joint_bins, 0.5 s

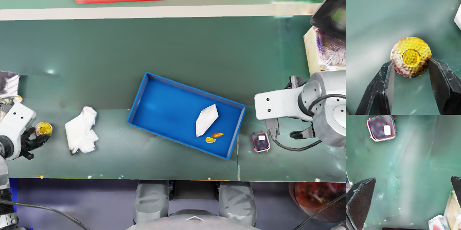R joints -62 -75 61 -23 6 46 77, 240 -201 101, -4 0 -100, 100 6 -4, 81. L joints 5 63 18 11 -2 37 -69, 201 370 21, 32 -19 -93, -48 -88 2, 33. Camera 148 7 700, 14 6 -99, 1 -100 -6

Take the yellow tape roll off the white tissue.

128 128 128 128 128 128 128 255 124 128 124 134 128 125 128 174
